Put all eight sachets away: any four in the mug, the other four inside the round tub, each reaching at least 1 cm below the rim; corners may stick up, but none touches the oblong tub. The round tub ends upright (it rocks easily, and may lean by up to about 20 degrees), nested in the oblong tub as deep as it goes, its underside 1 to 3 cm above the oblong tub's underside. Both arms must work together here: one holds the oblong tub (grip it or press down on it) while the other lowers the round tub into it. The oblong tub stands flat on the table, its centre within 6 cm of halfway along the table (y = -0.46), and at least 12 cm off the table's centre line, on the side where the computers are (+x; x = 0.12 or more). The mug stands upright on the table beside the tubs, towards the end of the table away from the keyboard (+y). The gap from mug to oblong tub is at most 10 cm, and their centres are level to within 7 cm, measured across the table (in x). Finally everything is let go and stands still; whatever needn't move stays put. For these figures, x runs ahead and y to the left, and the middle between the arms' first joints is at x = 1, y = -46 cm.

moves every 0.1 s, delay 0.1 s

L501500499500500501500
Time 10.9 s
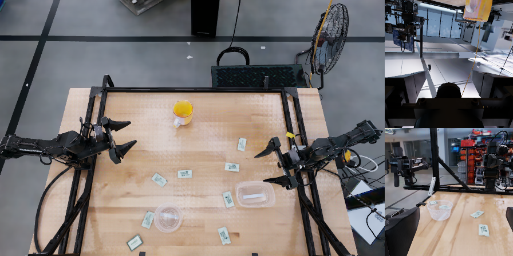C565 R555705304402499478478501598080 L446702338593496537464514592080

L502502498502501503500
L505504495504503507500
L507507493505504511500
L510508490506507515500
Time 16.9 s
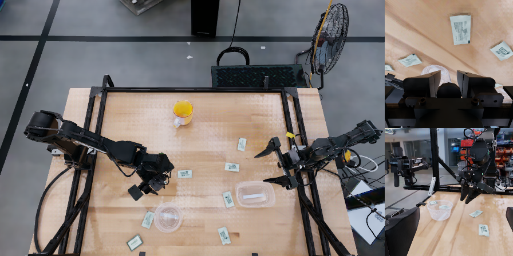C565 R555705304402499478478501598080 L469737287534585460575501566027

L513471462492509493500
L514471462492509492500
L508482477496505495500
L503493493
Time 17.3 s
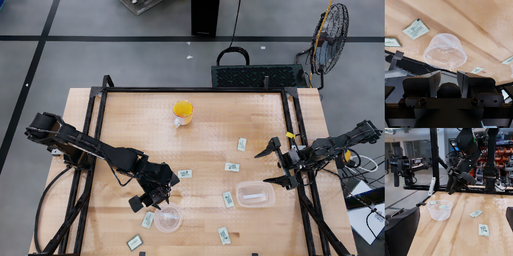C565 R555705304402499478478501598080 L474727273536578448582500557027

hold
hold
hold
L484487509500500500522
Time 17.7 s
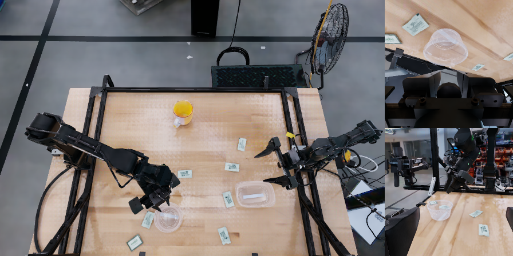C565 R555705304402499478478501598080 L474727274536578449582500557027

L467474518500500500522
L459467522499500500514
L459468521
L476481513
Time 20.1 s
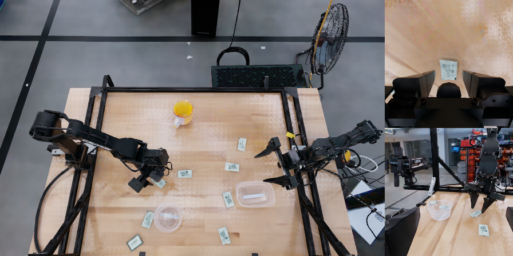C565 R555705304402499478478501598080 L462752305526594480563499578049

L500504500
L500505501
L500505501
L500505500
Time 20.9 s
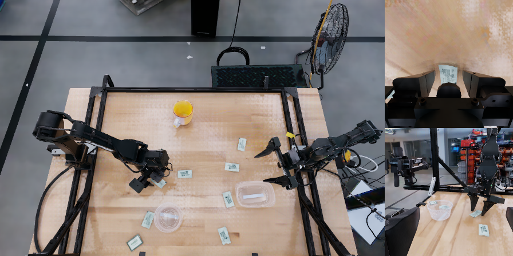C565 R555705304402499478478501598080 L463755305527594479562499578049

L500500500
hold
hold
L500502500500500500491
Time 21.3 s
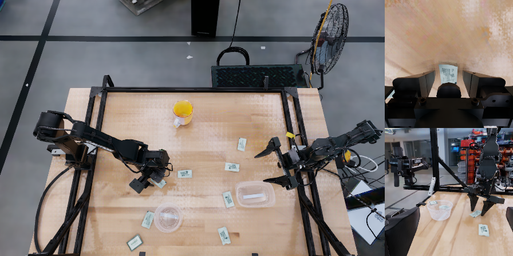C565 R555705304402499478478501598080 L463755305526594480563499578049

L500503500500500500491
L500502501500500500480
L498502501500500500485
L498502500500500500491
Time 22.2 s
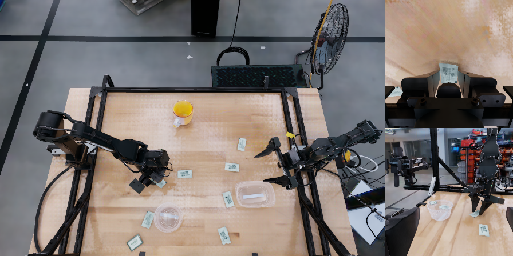C565 R555705304402499478478501598080 L463755305527594478563500578031

L507472478493509493500
L511468469492509492500
L512468465493508493500
L512469465493508493500
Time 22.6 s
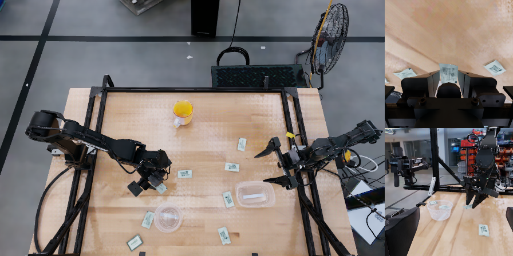C565 R555705304402499478478501598080 L466743294533588465572501570031

L513470464493508493500
L513471464492508493500
L513471464492508493500
L513471463493508493500
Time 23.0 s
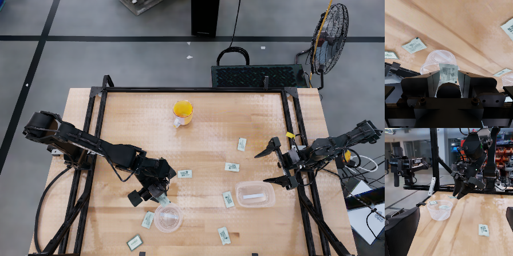C565 R555705304402499478478501598080 L472732280536580453579500561031

L508483478496505496500
L503495493
hold
hold
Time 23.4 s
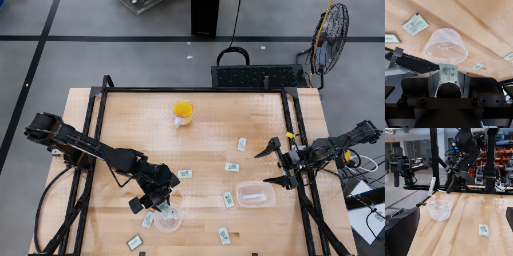C565 R555705304402499478478501598080 L474728274537577448581500558030

hold
hold
hold
hold
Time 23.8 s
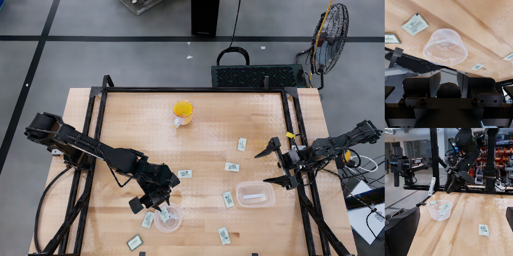C565 R555705304402499478478501598080 L474728274537577448581500558027

L501504495
L503508491
L504510490
L504510491
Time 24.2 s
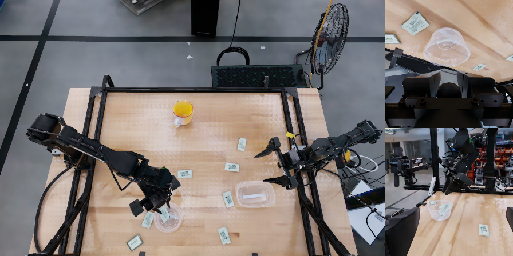C565 R555705304402499478478501598080 L474730271537577448582500557027

L504511491
L504511490
L504511490
L503508493
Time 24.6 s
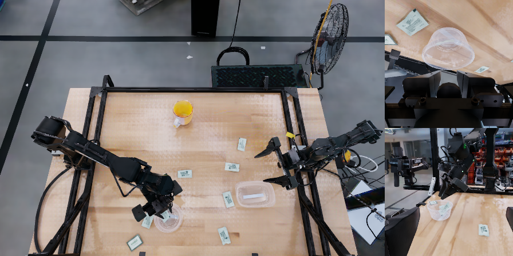C565 R555705304402499478478501598080 L476735267537577448582500558027

L502509497
L502512499
L501515500
L501515500
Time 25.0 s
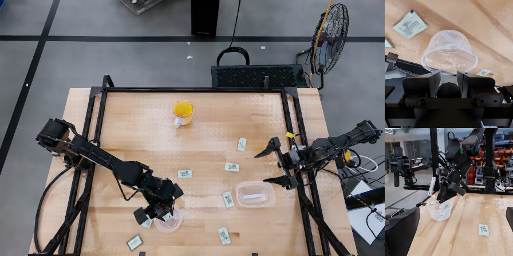C565 R555705304402499478478501598080 L476739267537577448582500558027

L501514500
L500512500
L500507500
L500506500
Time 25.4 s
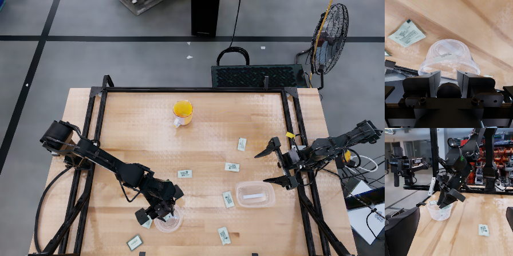C565 R555705304402499478478501598080 L476744267537577448582500558027

L501503500500500500514
L500501500500500500510
L500500500500500500505
hold
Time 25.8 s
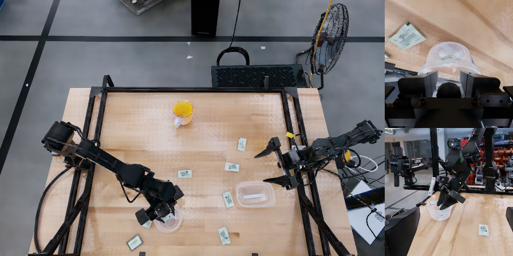C565 R555705304402499478478501598080 L476745267537578448582500558038

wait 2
L500482501
L499463501
L484458510500500500512
L468465519500500500512
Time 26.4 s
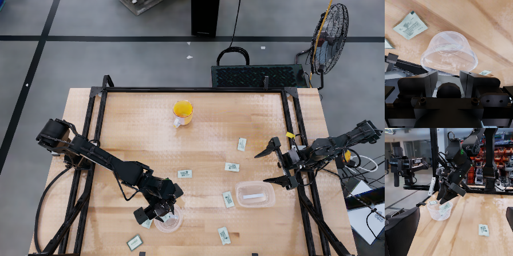C565 R555705304402499478478501598080 L474733268537577448582500558042

L459469524500500500508
L459469524
L476481514
L492493504
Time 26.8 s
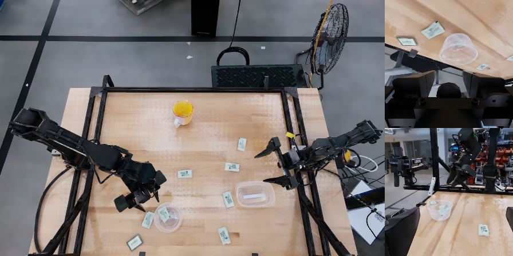C565 R555705304402499478478501598080 L460722276537578448582500558049

hold
hold
hold
L484487510
L468474520
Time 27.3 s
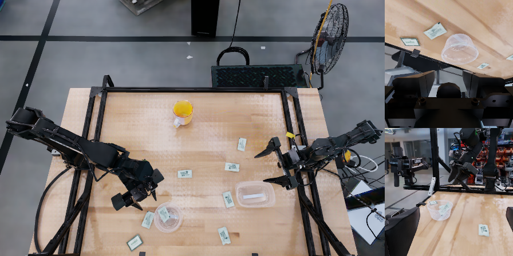C565 R555705304402499478478501598080 L459720277538577448582499558049

L460468524
L459469524
L476481514
L491494504
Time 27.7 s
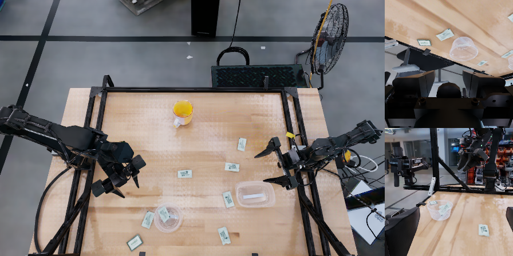C565 R555705304402499478478501598080 L445709286537577448582500558049

hold
hold
R499501501500500499500
R498503502498501496500
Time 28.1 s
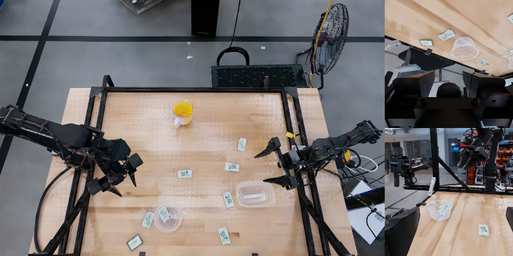C565 R555705304402499478478501598080 L445708286537577448582500557049

R496505505496503492500
R495508508493505488500
R493511511491507485500
R491515513490509482500
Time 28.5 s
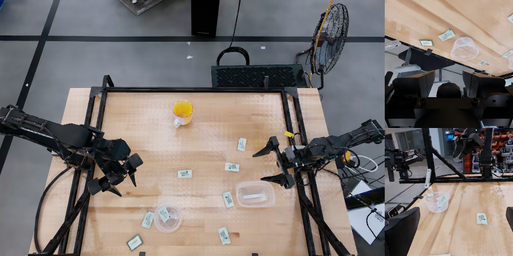C565 R553709307402513484485511598080 L445708286537577448582500557049

R490516516488512480500
R491518518486514478500
R491521521484517476500
R492523523483520475500
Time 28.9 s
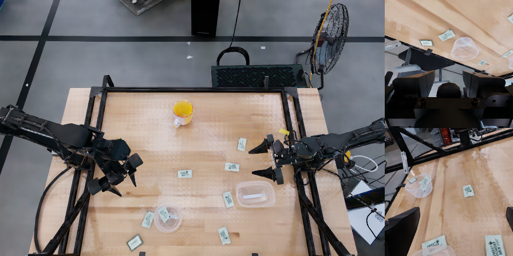C565 R550716314409541498511530595080 L445708286537577448582500557049

R493525524482523475500
R494526525482526476500
R496527526482529476500
R498528527483530477500
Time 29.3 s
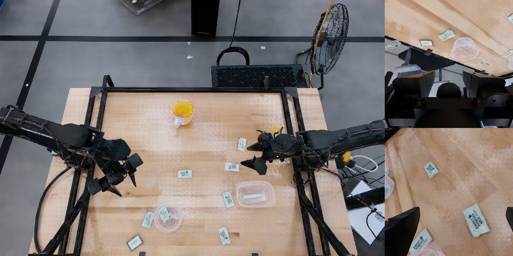C565 R548727323432572513555540573080 L445708286537577448582500558049

R501528527484532478500
R503528527485532478500
R505527525486532480500
R506527523488532482500
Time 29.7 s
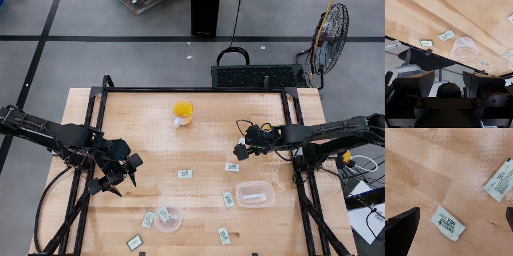C565 R549738334464591520590528532080 L445708286537577448582500558049

R508526521490530483500
R509523519492528484500
R509520517494525486500
R508517513496521488500
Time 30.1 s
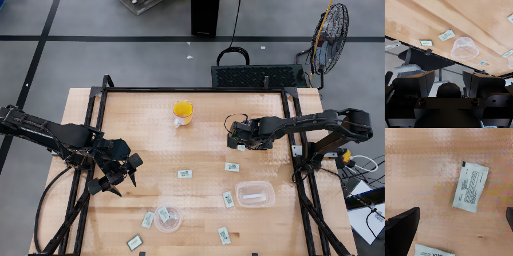C565 R553747341494598517599508491080 L445708286537577448582500558049

R507514510497517490500
R505510508498512493500
R503506505498507496500
R501502502499503499500
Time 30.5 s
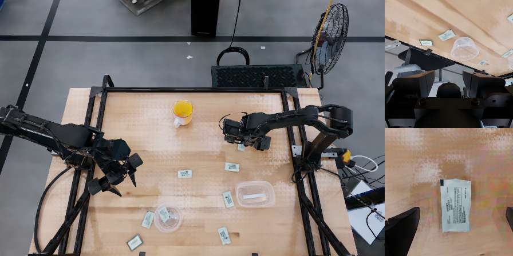C565 R555752344507599515596497473080 L445708286537577448582500558049

hold
hold
hold
hold
R499501500500499500469
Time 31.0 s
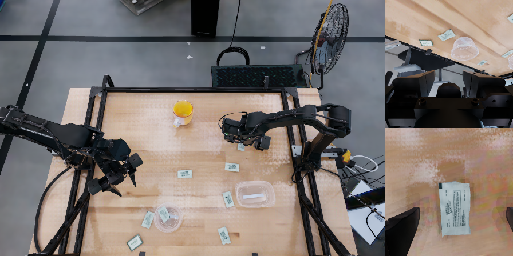C565 R555752344508599514596497473080 L445708286537577448582500558049

R498503500500498500469
R496504500500498500480
R498503500
R498503500
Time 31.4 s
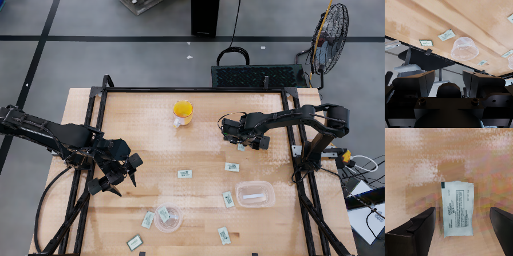C565 R554753344507599514597497474049 L445708286537577448582500558049

R499504501
R500505500
R500505500
R500505500
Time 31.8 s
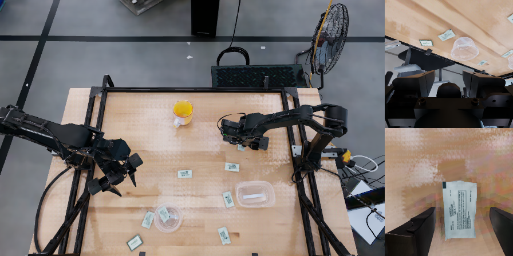C565 R554754344507599514597497474049 L445708286537577448582500558049

R500505501
R500505501
R500500500
R500500500
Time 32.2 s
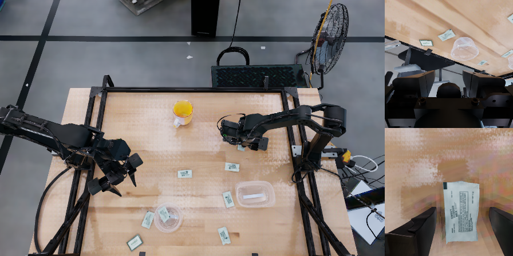C565 R554755344507599514597497474048 L445708286537577448582500558049

hold
hold
R500501500500500500490
R501502500500500500490
R501502500500500500482
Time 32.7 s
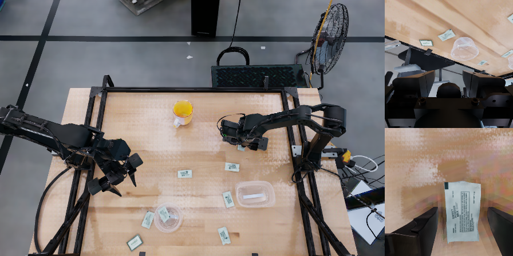C565 R553755344506599515597498474040 L445708286537577448582500558049

R502502500500500499487
R502502500500500499492
R501501499
R501501499
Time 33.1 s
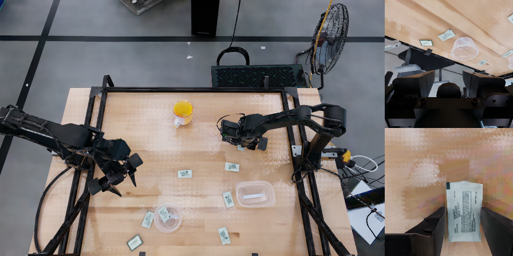C565 R553755345505599515597499474031 L445708286537577448582500558049

R502502500
R499490498502494501506
R497479495504487502500
R487469486505482504500
R478464480506481504500
R484477486504489503500
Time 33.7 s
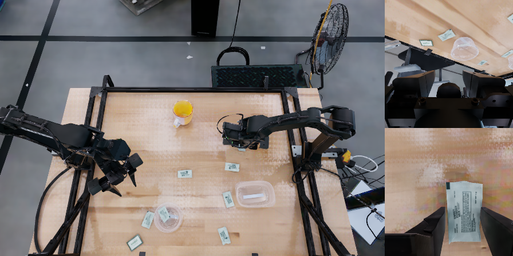C565 R549745340499598520600502496031 L445708286537577448582500558049

R494492496501497502500
hold
hold
hold
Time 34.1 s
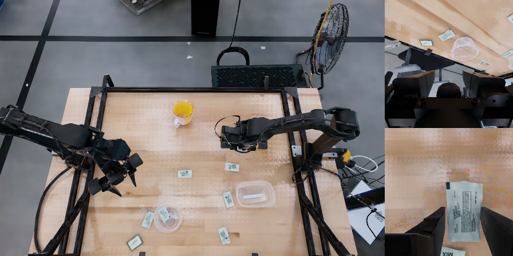C565 R548744339497598521600503499031 L445708286537577448582500558049

hold
R495498498501498500500
R483496495502492501500
R465493490503484503500
R448490483504476505500
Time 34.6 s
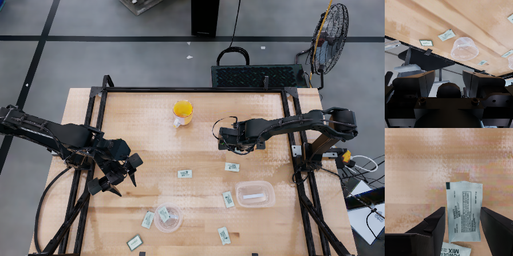C565 R541742337493597523599505509031 L445708286537577448582500558049

R435488473505471506500
R427488463507466507500
R422487452509463508500
R422488442510461509500
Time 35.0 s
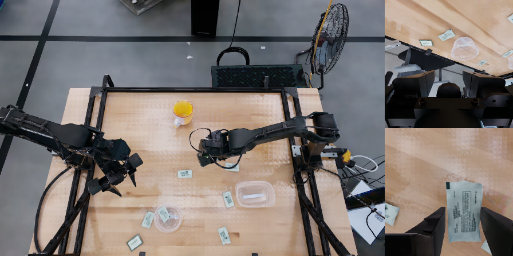C565 R513739323474594523584511553031 L445708286537577448582500558049

R426489432511461510500
R434491426511462510500
R444492423511464510500
R454494424511467510500
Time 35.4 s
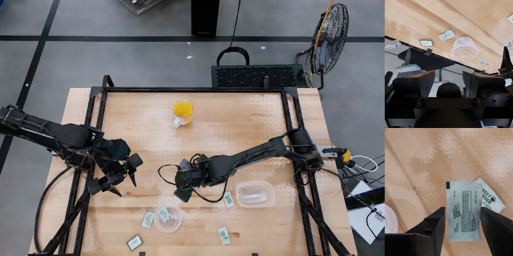C565 R489737299454587516548510587031 L445708286537577448582500558049

R465495430511471510500
R475496440509477508500
R483498455507483506500
R490499474504490504500
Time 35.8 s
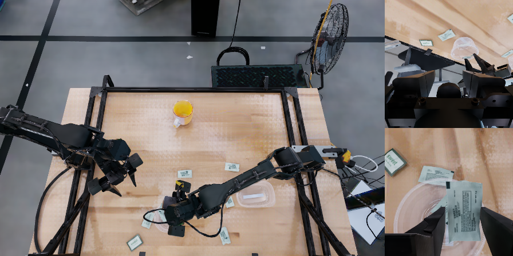C565 R474736271439579505509501600031 L445708286537577448582500558049

R497501490502496502500
hold
hold
hold
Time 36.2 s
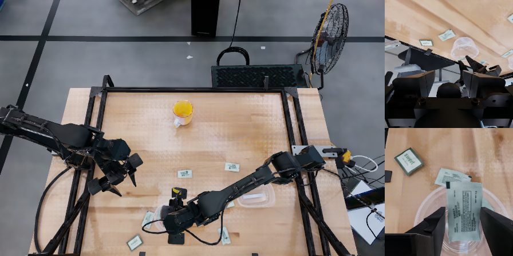C565 R474736269438578504505499600031 L445708286537577448582500558049

hold
R499506500
R499512501
R499515500
R499516501
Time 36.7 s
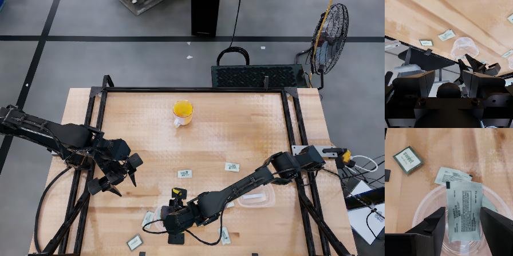C565 R473740269437578504505499600031 L445708286537577448582500558049

R499515501
R499515501
R500512500
R500508500
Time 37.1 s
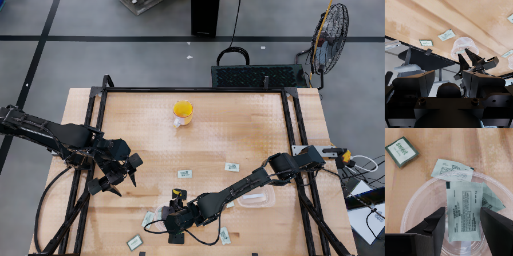C565 R473745269437578504505499600031 L445708286537577448582500558049

R500505500
R500504500500500500514
R500503500500500499507
hold
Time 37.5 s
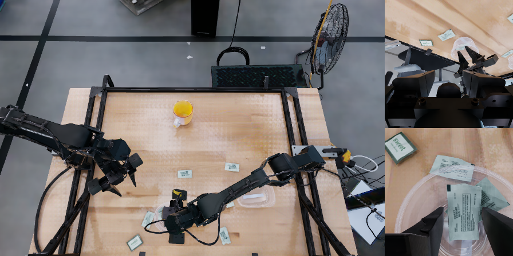C565 R473747269437578504505499600041 L445708286537577448582500558049

hold
hold
hold
hold
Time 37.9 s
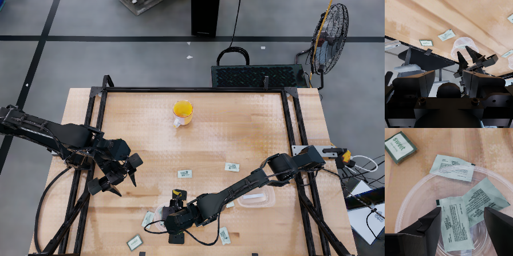C565 R473747269438578504505499600039 L445708286537577448582500558049

R501479500
R501457501
R518452507500500501511
R535463514500501501511
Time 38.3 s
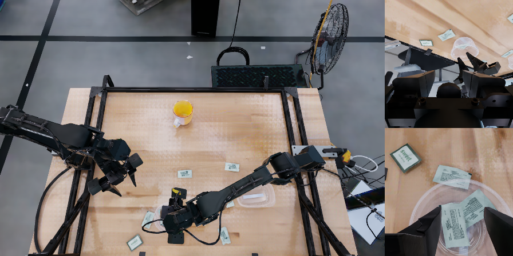C565 R475733270437578504505499600042 L445708286537577448582500558049

R544470516500500500508
R544469516
R526480510
R509494503
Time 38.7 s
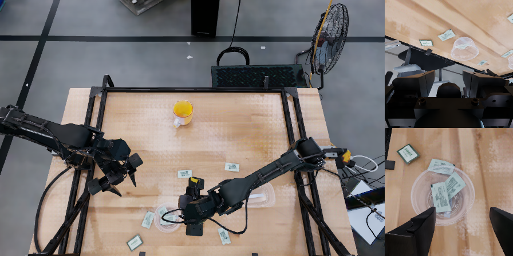C565 R490722276437578504505499600049 L445708286537577448582500558049

hold
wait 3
L504499502501498501500
L513498508501493503500
L526497517502486506500
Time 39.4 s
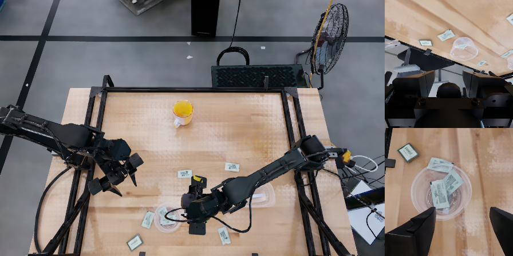C565 R490722276437578504505499600049 L447708287538578450580500560049

L539497528502479508500
L548498538503473510500
L555500549503469511500
L557504560503465512500
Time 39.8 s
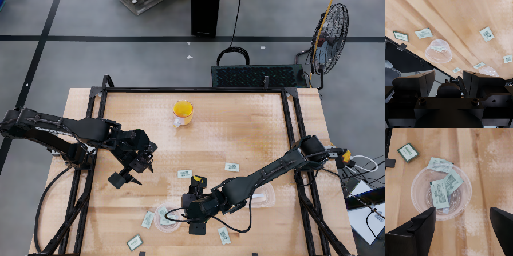C565 R490722276437578504505499600049 L466708301541585468553506584049

L555509571502463512500
L550514578502462512500
L543519583502462511500
L534522584503463510500
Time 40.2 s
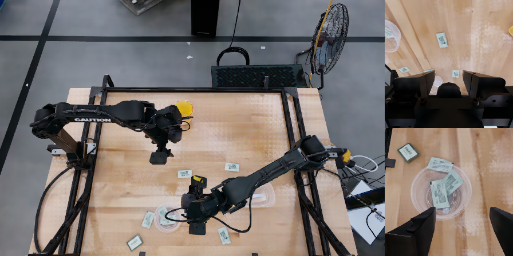C565 R490722276437578504505499600049 L487713331537593492503507600049

L524525581502466510500
L515525574502471508500
L508523563501476507500
L504518548501482505500
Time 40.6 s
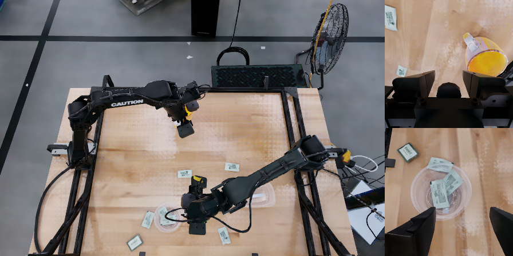C565 R490722276437578504505499600049 L495724362525596509461501592049

L501511528501489503500
L500505510501496501500
L500501502
hold
